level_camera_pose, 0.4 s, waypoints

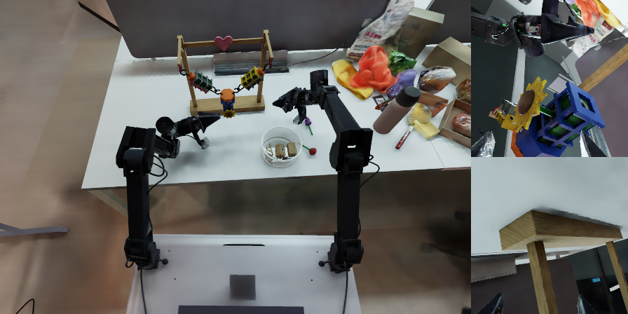R 167 770 689, -72 57 40, -61 -25 -75, 51. L -81 726 576, 95 -14 28, -12 65 75, 60. Camera 865, -1 87 48, 100 1 0
R542692422428557540439475425051 L480682394595486528488565575060

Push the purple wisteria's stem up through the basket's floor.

R553697420449575542420477445051 L478683398597486518489540591059
